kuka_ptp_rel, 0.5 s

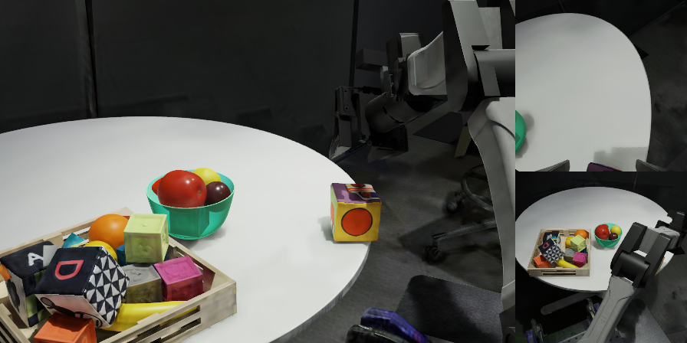R joints -60 138 108 -8 -20 1, 355 -504 131, 67 -46 -58, -69 -69 -23, 74. Camera 41 496 577, 40 -81 -42, -90 -44 0

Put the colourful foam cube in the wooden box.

PTP_REL {A1 -0.02, A2 4.14, A3 -0.23, A4 4.56, A5 -0.17, A6 -0.24}
